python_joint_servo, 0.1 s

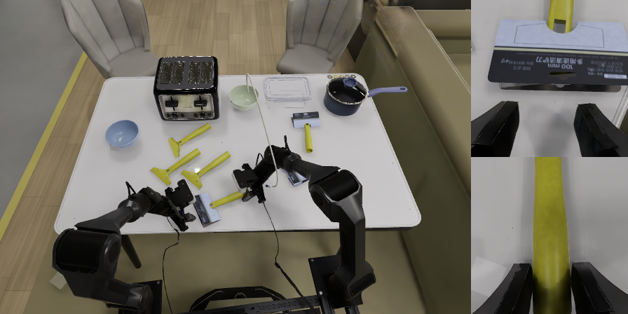R joints 21 122 -78 37 53 -106, 324 -30 16, -15 46 -88, 95 31 0, 27. L joints -14 92 -36 -49 32 98, 262 164 31, 18 -42 -89, -92 -39 0, 39. Camera -86 27 906, 54 -4 -84, -6 -100 0
right.servo_j([0.365, 2.126, -1.365, 0.640, 0.929, -1.852])
right.gripper.move(0.027)
left.servo_j([-0.237, 1.613, -0.628, -0.856, 0.553, 1.711])
left.gripper.move(0.039)

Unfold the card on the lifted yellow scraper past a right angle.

right.servo_j([0.368, 2.127, -1.364, 0.653, 0.972, -1.853])
right.gripper.move(0.000)
left.servo_j([-0.332, 1.646, -0.695, -0.880, 0.521, 1.629])
left.gripper.move(0.040)
